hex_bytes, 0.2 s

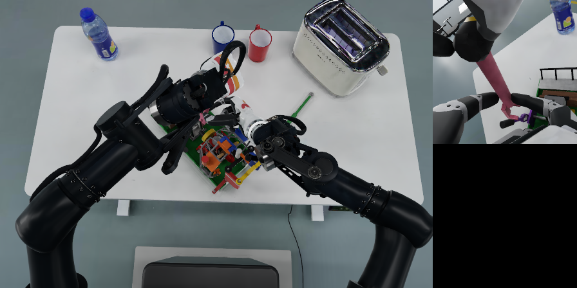R -27 760 314, -92 36 17, 34 49 80, 12, tips -8 114 203, -9 151 205, -16 119 145, -37 123 145, -55 128 144. L -6 678 324, -34 94 9, 71 19 68, 31, tips -16 118 185, -11 178 185, 1 134 131, 21 141 129, 39 150 128. Camera 1023, 0 96 29, 100 0 0

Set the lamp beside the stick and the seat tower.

800800800800800800FFF8008008008008008008008008008008008008008008008028078428008008009B8800800800800800800800800800800800800800800800
